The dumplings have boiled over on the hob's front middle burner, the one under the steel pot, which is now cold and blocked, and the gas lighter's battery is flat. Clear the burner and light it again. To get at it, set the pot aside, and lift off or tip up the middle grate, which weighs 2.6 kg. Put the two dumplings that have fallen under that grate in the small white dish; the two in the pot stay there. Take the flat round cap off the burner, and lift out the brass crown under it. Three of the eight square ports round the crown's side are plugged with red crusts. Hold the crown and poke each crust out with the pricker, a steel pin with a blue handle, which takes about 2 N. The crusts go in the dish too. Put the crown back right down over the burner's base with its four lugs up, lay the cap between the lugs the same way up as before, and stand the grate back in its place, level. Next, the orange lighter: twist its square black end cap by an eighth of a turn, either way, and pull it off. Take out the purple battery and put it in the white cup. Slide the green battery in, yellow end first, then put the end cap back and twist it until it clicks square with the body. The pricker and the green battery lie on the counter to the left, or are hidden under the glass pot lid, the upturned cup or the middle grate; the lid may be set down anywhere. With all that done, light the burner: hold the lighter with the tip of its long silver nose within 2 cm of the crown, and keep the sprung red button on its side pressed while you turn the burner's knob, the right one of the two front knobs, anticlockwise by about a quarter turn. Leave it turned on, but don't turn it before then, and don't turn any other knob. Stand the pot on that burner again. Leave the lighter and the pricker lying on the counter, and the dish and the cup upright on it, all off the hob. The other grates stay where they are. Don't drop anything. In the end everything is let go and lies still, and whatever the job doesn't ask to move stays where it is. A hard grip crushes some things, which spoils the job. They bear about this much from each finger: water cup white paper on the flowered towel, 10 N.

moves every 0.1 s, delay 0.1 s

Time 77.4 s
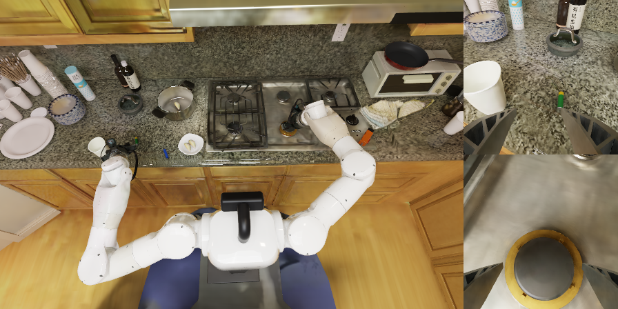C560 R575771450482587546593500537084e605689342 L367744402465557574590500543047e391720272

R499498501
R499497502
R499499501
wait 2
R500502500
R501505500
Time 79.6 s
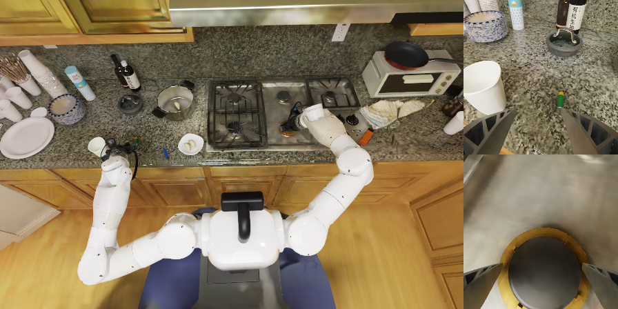C560 R575776451481586548593500537084e603687344 L367743402465557574590500543047e391720272

R501502498500500500479
R501502498500500500479
R501501499500500500487
R501501499499500500493
R500501499499500500493
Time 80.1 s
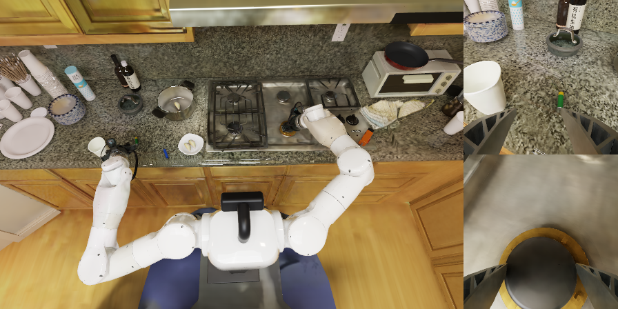C560 R575776451480586548593501537071e603687343 L367743402465557574590500543047e391720272

R500501500500500500493
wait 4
R500492500 L517510502
R500483501 L534520504
R500481513500506500490 L551532505
R499483527501511500490 L555536505498502501500
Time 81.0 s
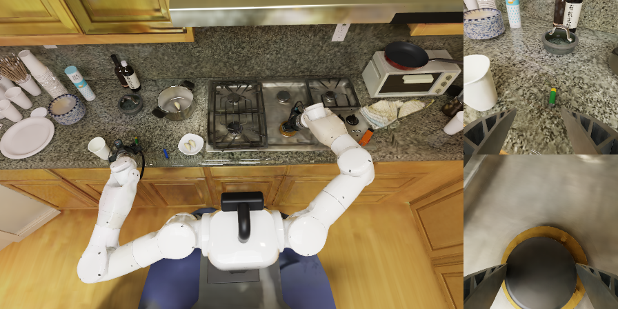C560 R576773451482587547594501533071e600687345 L377749404463556574589499545047e390718275

R496490538501513500490 L559538504498503501500
R495495543501515500490 L559536504498504500500
R494498545501516499490 L559534504498504500500
R491499544501516499490e443520534 L558531504498503501500
R490507534501511499490 L551527503498504501500
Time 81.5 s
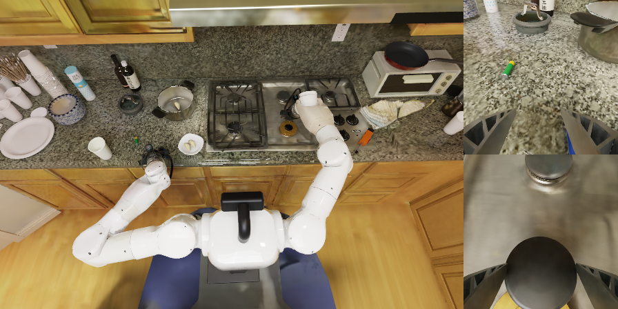C560 R577772468495586550600501508071e588692355 L402763408465556575590499543047e387711286

R490513524501506499490 L543522502498504501500
R492519511 L522513500
R495519505 L509506498
R497513502 L500502498
R499508502
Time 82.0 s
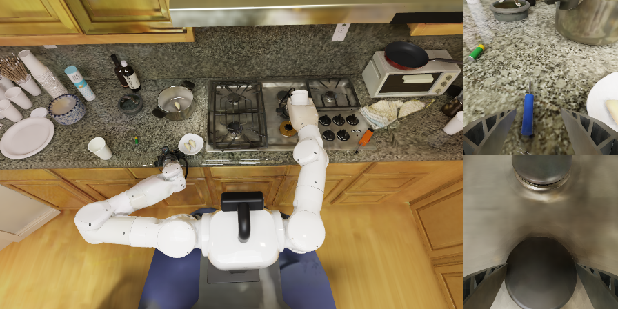C560 R575781475500586550600501500071e572702362 L416770409468557575592500539047e387703302

R499501503
hold
hold
hold
hold
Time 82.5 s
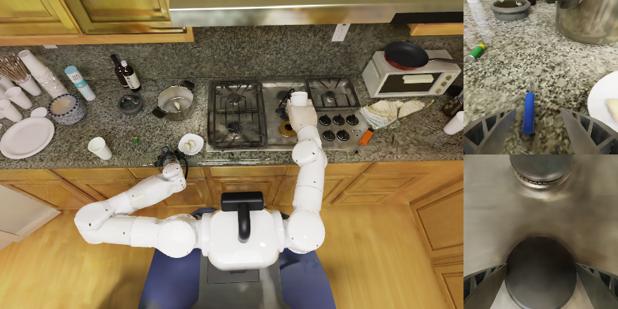C560 R575781476500586551600501499071e572703363 L416770409468557575592500539047e387703302

R499500500500500500514 L495495498
R499500500500500500513 L490491496500498500500
R499499500500500500510 L490498498
R499500500 L495510499
R500486497 L496511499
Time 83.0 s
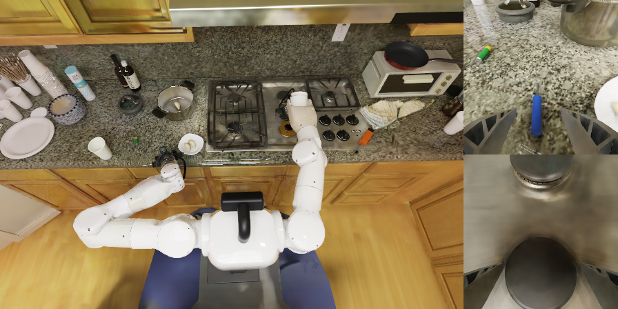C560 R575781476500586551600500499082e574701362 L413770407466557575591500541047e386704299

R501473493500499500500 L498505499
R503466480499491497500
R504469466497484493500
R503476459494478492500
R502479459493476491500e517459479
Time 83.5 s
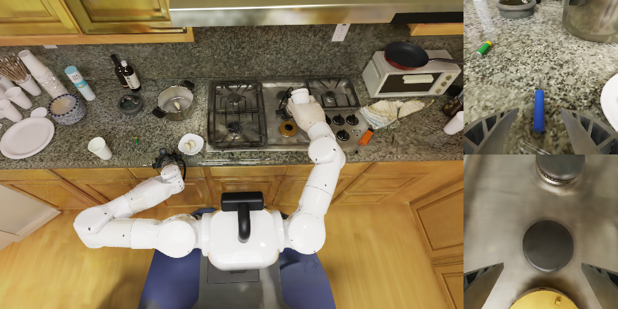C560 R573771463496589545597493522082e583687356 L413772407466558575591500541047e386704299

R503484463494475490460e506464484
R498485468494473490460
R498489473494473490468
R499493477494474490488
R498498480493474490500
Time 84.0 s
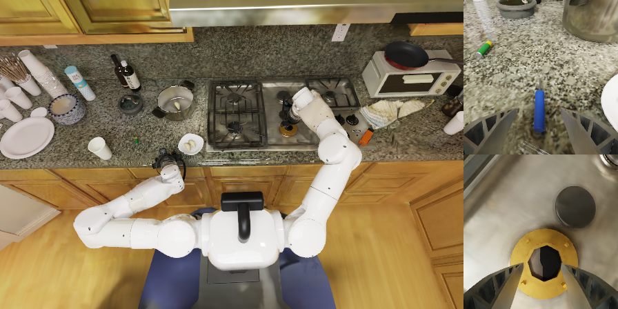C560 R573767447495594532577483562040e586674351 L413772407466557575591500541047e386704299

R499500483493473490500
R500504489493473489500
R501506494494474489500
R501511500494477491500
R502514504494480492500
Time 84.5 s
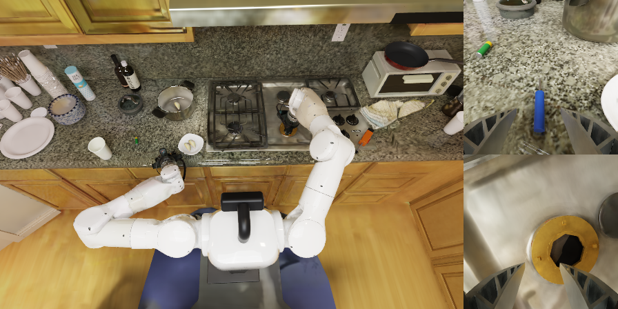C560 R573769440500598519536482592039e579672353 L413772407466557575591500541047e386704299

R502509505497489495500
R499503503500497498500
R500498502
R501498501
R501498501
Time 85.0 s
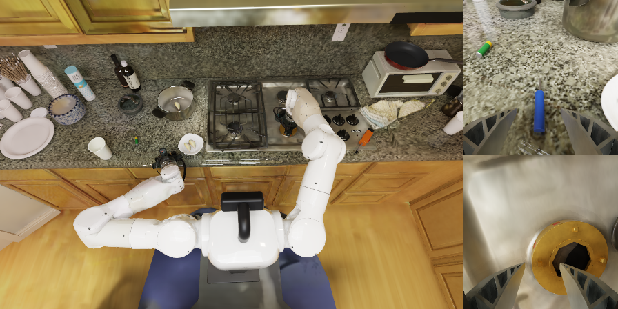C560 R574773441504599515523484596039e575675356 L413772407466557575591500541047e386704299

R501498501
R501499501
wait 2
R502502501
R502505501
R502506501
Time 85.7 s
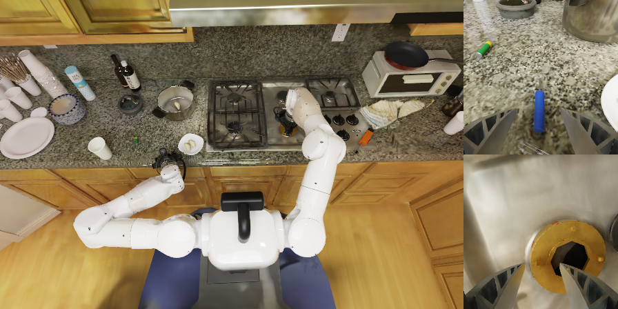C560 R574773441504599516523484596039e575675356 L413772407466557575591500541047e386704299

R502507500
R502507501499501500500
R502507500
R501507500
R500507501
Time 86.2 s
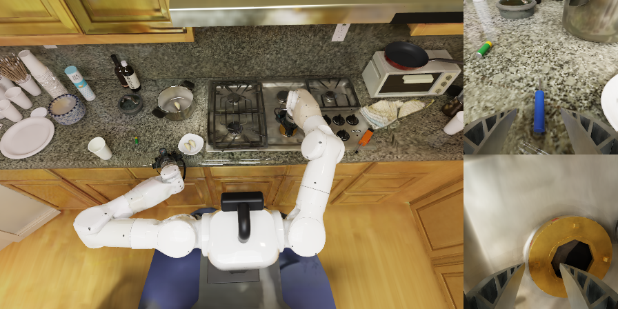C560 R575776442504599515524485596039e575678357 L413772407466557575591500541047e386704299

R500505501
R499505501
R499506501
R498507500
R498506500
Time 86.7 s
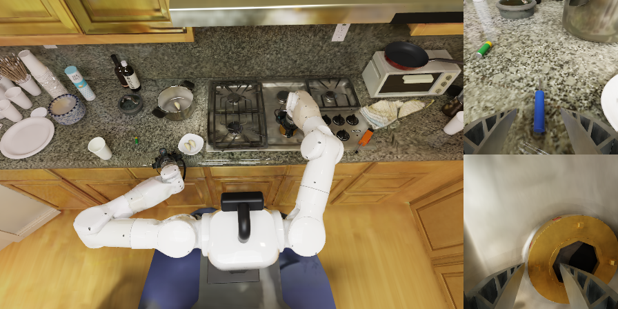C560 R576779442504599515524484596038e575679357 L413772407466557575591500541047e386704299

R498505500
R500500500
R500500500
hold
hold
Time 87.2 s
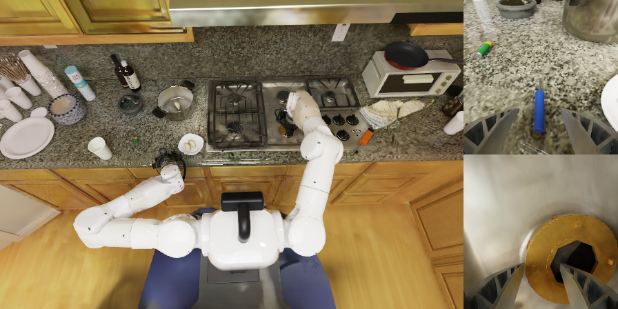C560 R576778442504599515524484596038e575680358 L413772407466557575591500541047e386704299

R499501500500500500461
R499501500500500500461
R498501498500500500472
R498501499500500500472
R499501499500500500472
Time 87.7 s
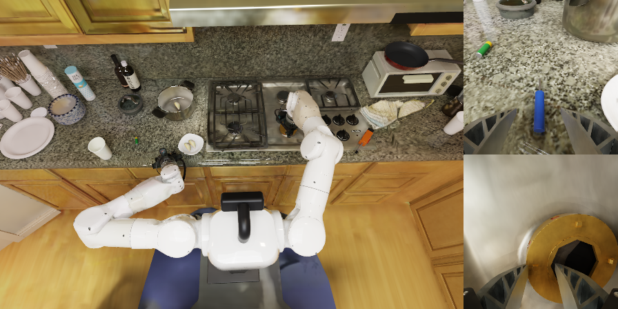C560 R576778443504599516524484596028e575679358 L413772407466557575591500541047e386704299

hold
hold
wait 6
L497508507500501499480
L494515515500501499480
L491518513500500500488
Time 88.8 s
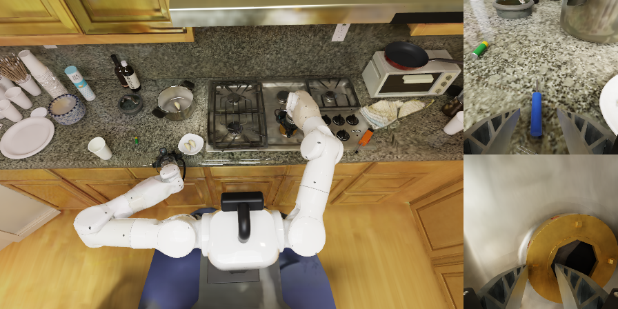C560 R576778443504599516524484596028e575679358 L412773409468557575592499540034e387704300

L494518508
L497515503
L499511500
L500506499
L499504499
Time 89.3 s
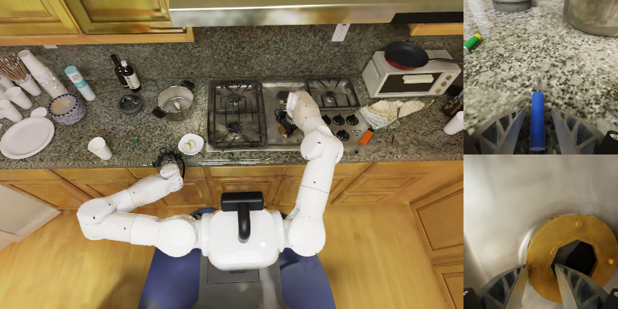C560 R576778443504599516524484596028e575679358 L410779413468557575592499540028e387702306

L499502499499500500473
L500501499499499500473
L500501499500499500486
L500501499500500500489
L499501499500500500489
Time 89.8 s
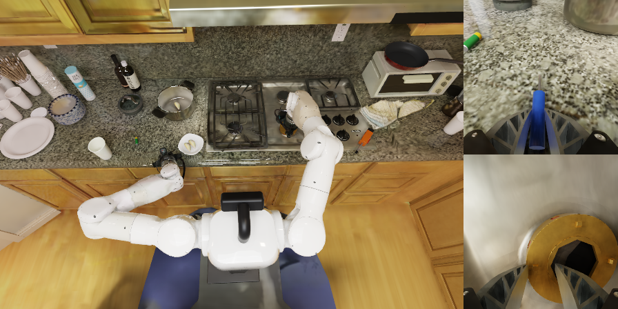C560 R576778443504599516524484596028e575679358 L410780413467557575592500540012e387702306

L499501499500500500489
hold
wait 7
R499499501503500500490 L501489499
R500497503507500499490 L502477498
R500491502505500500490 L508472495505508497490
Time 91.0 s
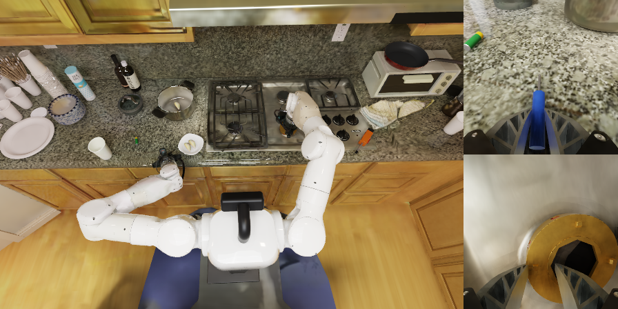C560 R576778443505598518524481595028e575678357 L410778411467558574592501540012e388704301

R500485502 L513475489509516494490
R500473504 L517484476510521494490
R500465505 L523484473511524495490
R485459505504503503490 L525489472511524498490
R470458502506506506490 L525490477513524502490e528513447
